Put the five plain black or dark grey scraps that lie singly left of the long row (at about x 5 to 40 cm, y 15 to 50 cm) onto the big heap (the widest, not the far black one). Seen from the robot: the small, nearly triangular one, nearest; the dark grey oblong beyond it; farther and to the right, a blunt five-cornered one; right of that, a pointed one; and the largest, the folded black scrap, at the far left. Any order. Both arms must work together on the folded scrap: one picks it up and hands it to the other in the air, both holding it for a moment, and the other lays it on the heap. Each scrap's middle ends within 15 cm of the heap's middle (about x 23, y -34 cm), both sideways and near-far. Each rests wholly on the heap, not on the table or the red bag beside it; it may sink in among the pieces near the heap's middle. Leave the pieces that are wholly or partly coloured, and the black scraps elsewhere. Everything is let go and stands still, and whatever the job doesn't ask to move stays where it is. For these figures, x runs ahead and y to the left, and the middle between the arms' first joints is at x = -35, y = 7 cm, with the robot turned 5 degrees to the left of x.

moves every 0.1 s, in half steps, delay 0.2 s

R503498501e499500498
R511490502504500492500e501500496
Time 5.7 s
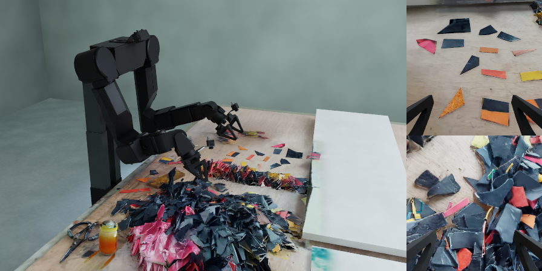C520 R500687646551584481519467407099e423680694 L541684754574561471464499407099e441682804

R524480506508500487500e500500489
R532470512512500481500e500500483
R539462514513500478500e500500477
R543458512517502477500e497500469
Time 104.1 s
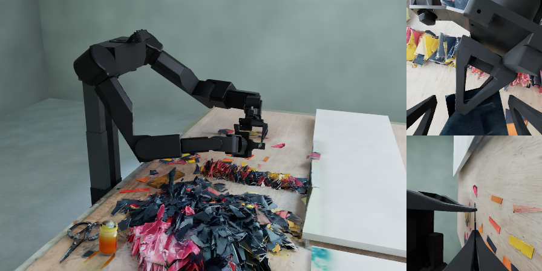C520 R551677709556531577494594466001e447661658 L547675706488574434401499517091e510639798

L501486508
L502474516
R492494490 L506452530
R486486478 L514438546
R487488481 L520452537500498494500
R483494464500504500500 L516448532500500494500
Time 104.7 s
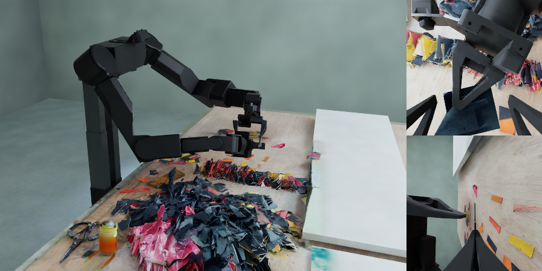C520 R551676709556531577494594466001e447660657 L546671708486574434402496517091e510639800

R478496457501508502500 L508442535
R471492449500510500500 L513426542
R473504467501506502500 L517448536
R471504460499508503500 L511466524
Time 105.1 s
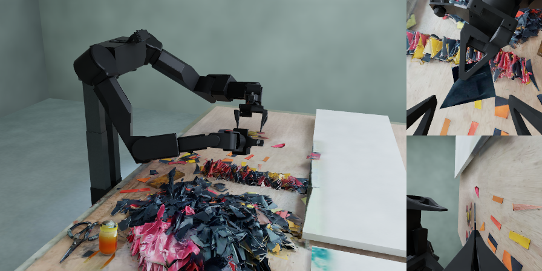C520 R550672704557531576495594466001e445660654 L547663713485574434402497518091e511635805

R468498446499514503500 L502474518
R462494424498518501500 L502468523
R470502445499512503500 L509472524
R472502453501510502500 L510482516
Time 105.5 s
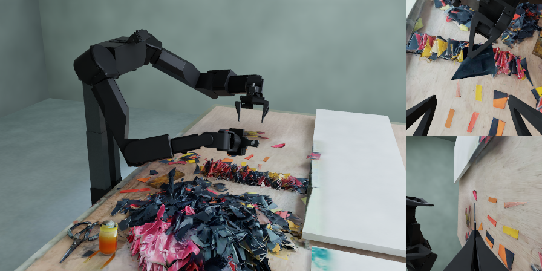C520 R545670694563532570491593465001e439662650 L548654718486574434402498518091e512631809

R470498447501514502500 L502494506e505478513
R462500429498518501500 L501496504e507478512
R469508443498512501500 L504494511
R471508449499510503500 L505492509
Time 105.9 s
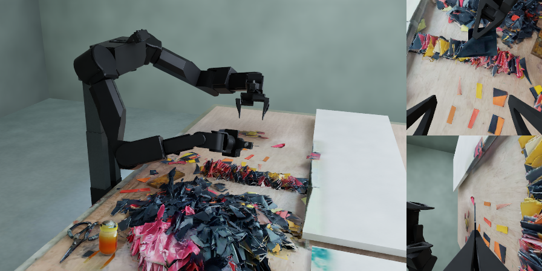C520 R541668684569533564488593465001e432662645 L549652719487574434402498517091e513628811

R471504444499514503500 L503494503
R463502428499518503500 L503496501
R470508445499512503500 L503496503
R471508449499510503500
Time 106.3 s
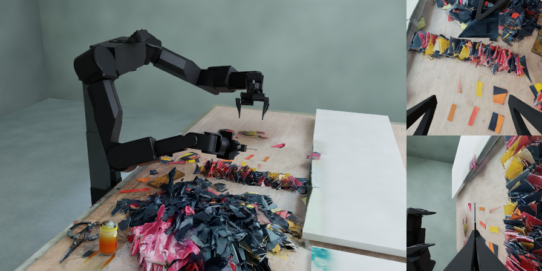C520 R537667673575534557484593465001e425662641 L549652720488575435402499517091e513627812

R471506444499514503500
R464506424499518503500
R471510443499512503500
R473510448499512503500
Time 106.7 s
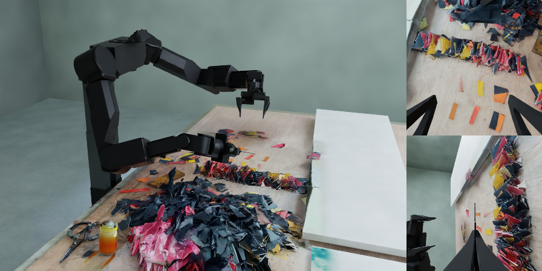C520 R533666662579535550481592466001e419662638 L550651721488575435401499517091e513626813

R471510444499514503500
R462510424497518503500 Le503490503
R471512443499512504500 Le503490503
R473510448499510503500
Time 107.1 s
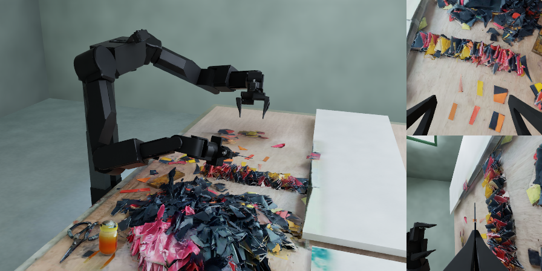C520 R529665651584535542478592467001e414661636 L549652721488574434401499517091e513626813

R473512442499514503500
R463514422498518505500e460502495
R469516443499514504500e470502498
R475514447499512503500
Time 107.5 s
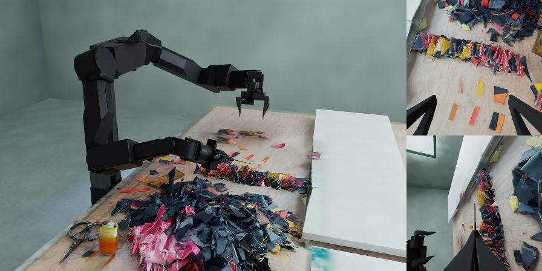C520 R526665642586536536476591468001e409660634 L549651721488575434401499517091e514625813

R469520439498514505500
R463520420498518505500
R471518443499514504500
R473526444502514506500
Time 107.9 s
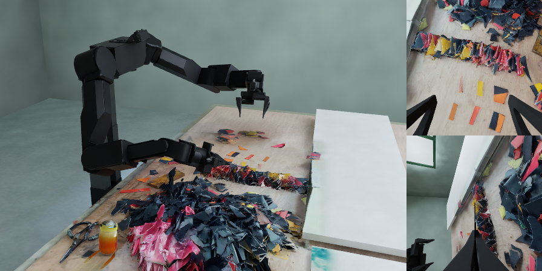C520 R522664629590536526473591468001e405660632 L550651721488575435401499517091e514625813

R471528436501514504500
R461530416500520506500
R466530436501516508500
R471528443500514506500
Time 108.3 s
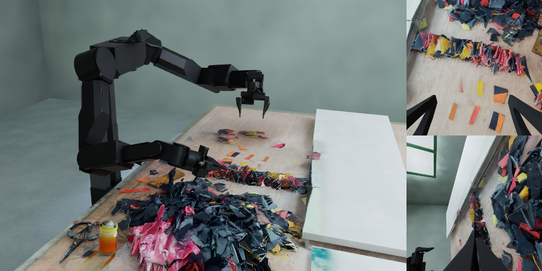C520 R518664618592536518470591470001e402659631 L550651721488575435401499517091e514625813

R471530436499514504500
R462536418500518506500
R467534438500516506500
R470538445500512506500
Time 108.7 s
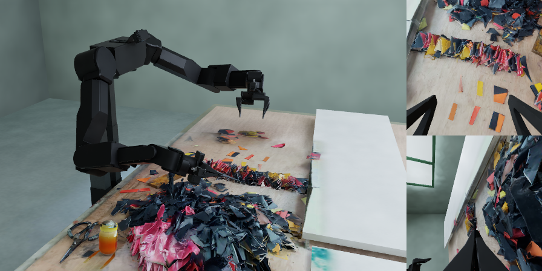C520 R515665607593536509467590472001e399658630 L550651721488575435401499517091e514625813

R473540450501506504500
R470544441502508506500
R469540443501510508500
R475532456500508506500
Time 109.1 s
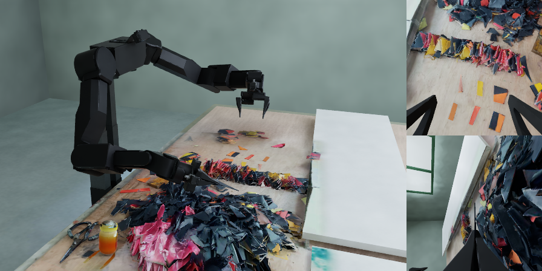C520 R512668600593536505466590473001e397657629 L550651721488575435401499517091e514625813

R482522473501504504500
R484526478
R484526480
R484530478
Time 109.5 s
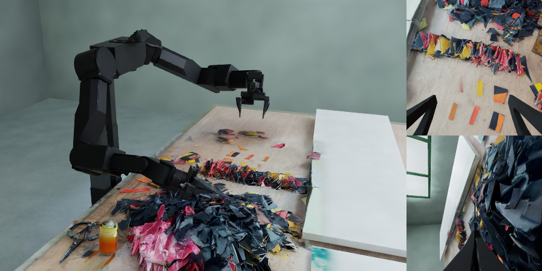C520 R510672593592538501464590475001e397656628 L550651721488575435401499517091e514625813

R484528480
R485528482
R487526481
R488526483
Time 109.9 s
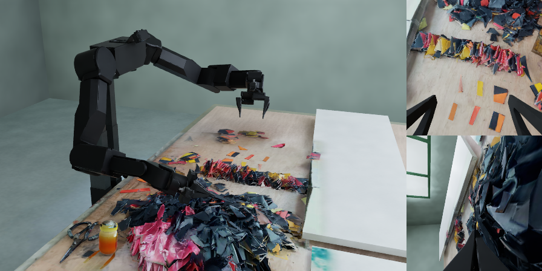C520 R509675591593538502464590475001e397656628 L550651721488575435401499517091e514625813

R489520487
R492512490
R494510494
R493508492
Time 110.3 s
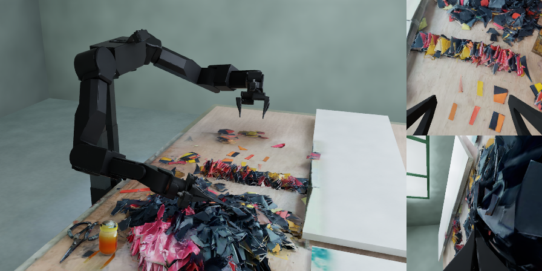C520 R508677590592538501463590475001e397656628 L550651721488575435401499517091e514625813

R493508492
R494508494
R494506494
R494506494
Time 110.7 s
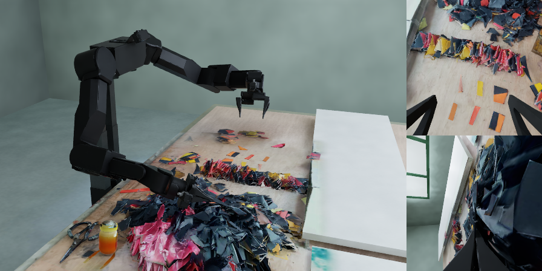C520 R508678589592538501463590475001e397656628 L550651721488575435401499517091e514625813

R494506496
R495506498
R497506499
R497504499
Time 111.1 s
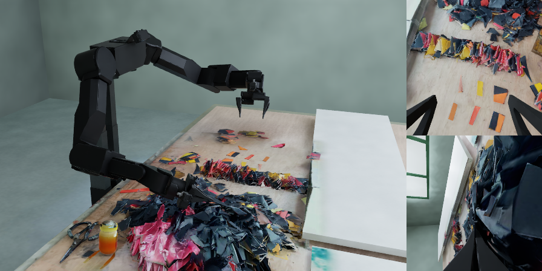C520 R508678589592538501463590475000e396656628 L550651721488575435401499517091e514625813

R499504498
R499504498
R499504498
R497504499
R499504498
hold
R499502498500502500514
R498502501500502500514
R499500503500500500512
R503492508
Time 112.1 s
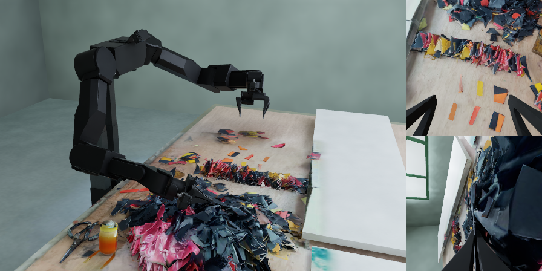C520 R507678588592539501463589476002e396656628 L550651721488575435401499517091e514625813

R503492508
R502494506
R501498504
R481486505
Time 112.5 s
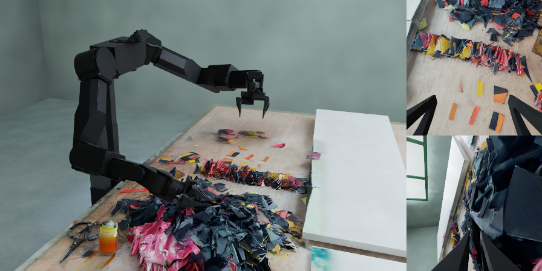C520 R507679588592540500462589476014e396656628 L550651721488575435401499517091e514625813

R461474504
R432446499
R418420496
R435398498492498496500
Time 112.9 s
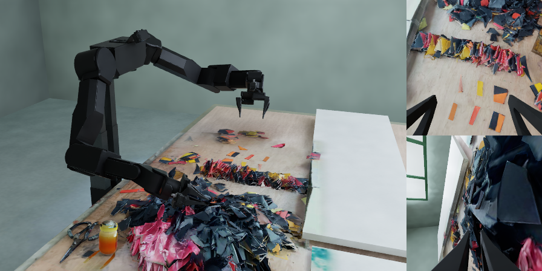C520 R501678588591541500461589478014e391655628 L550651721488575435401499517091e514625813

R460398502494498496500
R488434509496496495500
R498470507495496498500
R502500506
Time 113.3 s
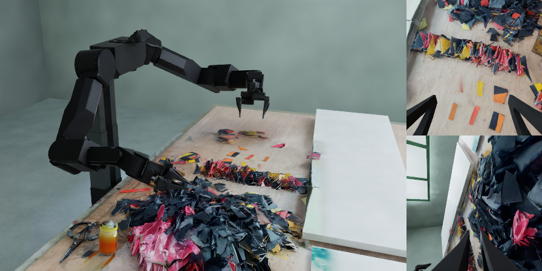C520 R490662587592540499461589477014e379651626 L550651721488575435401499517091e514625813

R501504502
R501504502
R501504502
R501504502
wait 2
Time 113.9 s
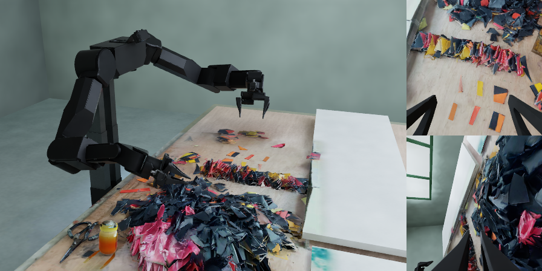C520 R489660587592539499462589476014e379650626 L550651721488575435401499517091e514625813

hold
hold
hold
hold
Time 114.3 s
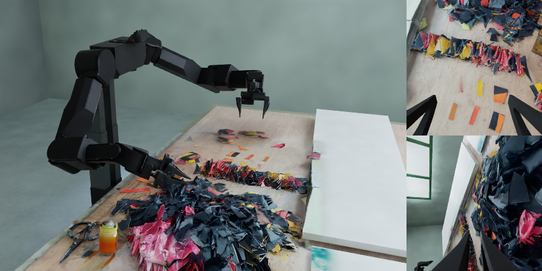C520 R490660588592539500462589476014e379650626 L550651721488575435401499517091e514625813

hold
hold
hold
hold
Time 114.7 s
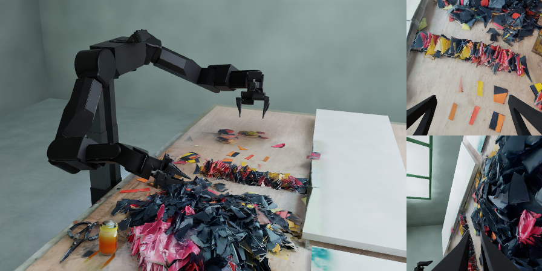C520 R490660588592539500462589476014e379650626 L550651721488575435401499517091e514625813

hold
hold
hold
hold
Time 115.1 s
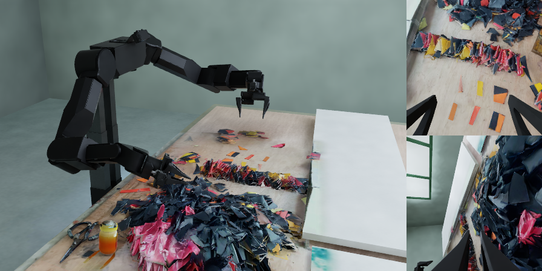C520 R490660588592539500462589475014e379650626 L550651721488575435401499517091e514625813

done
